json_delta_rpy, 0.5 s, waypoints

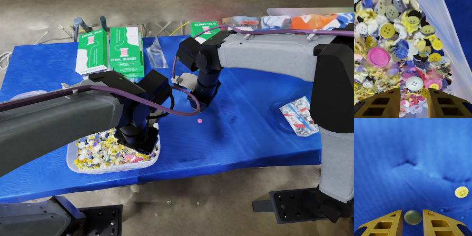R 329 -45 12, -1 -1 -100, 80 -60 0, 15. L 183 147 60, 0 0 -100, -45 -89 0, 22. Camera 16 84 552, 44 -7 -89, -8 -100 4

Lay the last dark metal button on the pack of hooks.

{"right": {"position": {"x": -13.2, "y": -39.1, "z": 60.0}, "rotation": {"roll": -0.2, "pitch": -0.1, "yaw": -0.3}, "grip": 0.00}, "left": {"position": {"x": 2.0, "y": -0.2, "z": 16.0}}}
